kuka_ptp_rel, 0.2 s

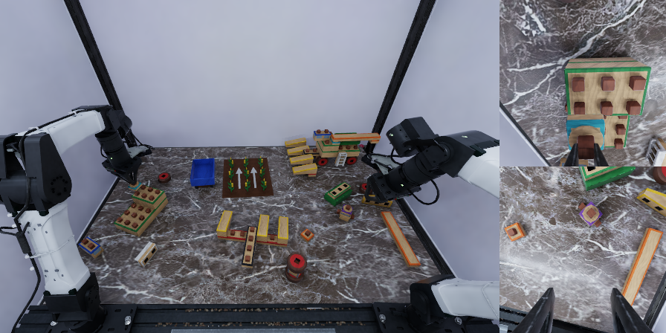R joints 19 64 65 -67 1 0, 240 -329 201, 39 11 -91, 28 -96 0, 43. L joints 0 111 100 -77 0 23, 373 406 134, 3 -1 -100, -36 -93 0, 12. Camera -179 3 660, 76 1 -65, 0 -100 -1

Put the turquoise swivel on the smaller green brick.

R: PTP_REL {A1 0.02, A2 0.03, A3 -0.02, A4 0.05, A5 0.01, A6 0.00}
R: GRIP(43.7)
L: PTP_REL {A1 0.00, A2 0.15, A3 -0.16, A4 0.10, A5 0.13, A6 0.24}
L: GRIP(0.0)
